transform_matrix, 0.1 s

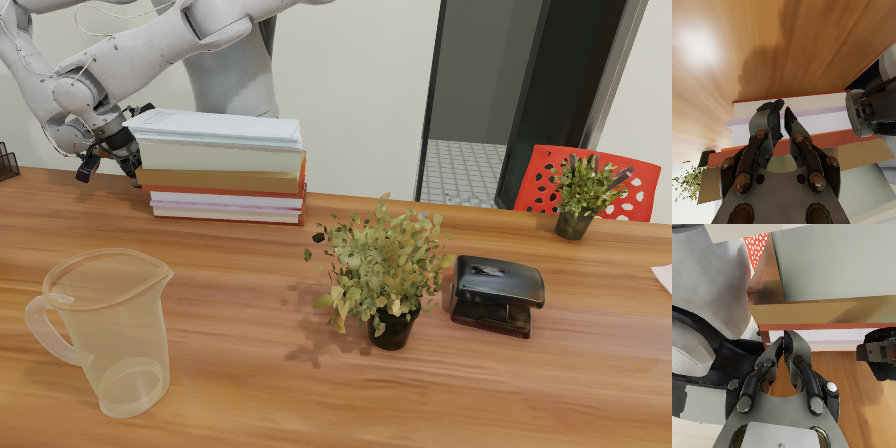R 138 -90 59, -9 97 -24, 100 10 1, 0. L 249 -90 51, -22 33 -92, -96 -22 16, 0. Camera 1110 466 498, -86 -12 -50, -16 99 4
right matrix: -0.032 0.995 -0.091 0.138 0.233 0.096 0.968 -0.090 0.972 0.010 -0.235 0.059; gripper: 0.000
left matrix: 0.147 -0.964 -0.223 0.249 -0.918 -0.217 0.332 -0.090 -0.368 0.156 -0.917 0.051; gripper: 0.000

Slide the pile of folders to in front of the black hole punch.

right matrix: -0.029 0.995 -0.098 0.135 0.234 0.102 0.967 -0.087 0.972 0.005 -0.236 0.059
left matrix: 0.145 -0.965 -0.217 0.252 -0.913 -0.215 0.347 -0.082 -0.381 0.148 -0.913 0.052
